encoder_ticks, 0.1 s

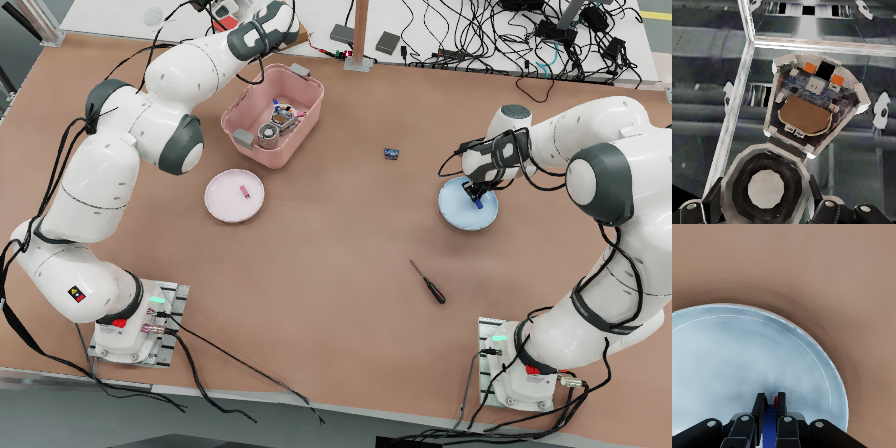R joints 27 19 -13 -137 4 147 -14, 445 -426 23, -14 -6 -99, 41 -91 0, 14. L joints -36 50 21 -69 122 66 80, 724 413 619, 9 57 81, -99 12 2, 66. Camera -184 -28 1122, 41 3 -91, 10 -99 2
2352,2264,1903,490,2097,3721,1888,14,1640,2621,2292,1262,3441,2794,2960,66

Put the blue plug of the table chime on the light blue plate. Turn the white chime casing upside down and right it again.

2352,2264,1903,490,2097,3721,1888,3,1637,2613,2290,1249,3438,2792,2955,26
